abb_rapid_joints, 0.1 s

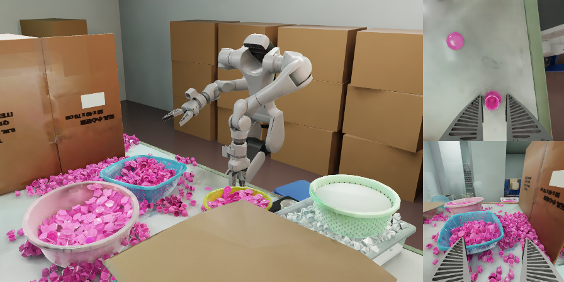R joints -142 5 8 -167 4 -23 6, 365 -262 260, 95 -1 -32, -1 -100 -1, 119. L joints -32 46 135 -123 -44 49 -26, 373 188 19, -1 -1 -100, -99 14 1, 49. Camera 1677 1212 867, -69 -63 -34, -67 74 0
T_ROB_R: MoveAbsJ [-142.5,5.3,8.0,-166.9,4.5,-23.3,6.5], vmax, fine, tool0;
T_ROB_R: g_MoveTo 119.1;
T_ROB_L: MoveAbsJ [-32.0,45.9,135.4,-122.7,-43.9,49.4,-26.2], vmax, fine, tool0;
T_ROB_L: g_MoveTo 48.5;

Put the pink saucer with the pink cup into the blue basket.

T_ROB_L: MoveAbsJ [-31.5,45.9,135.4,-122.3,-43.5,49.0,-25.8], vmax, fine, tool0;
T_ROB_L: g_MoveTo 49.5;
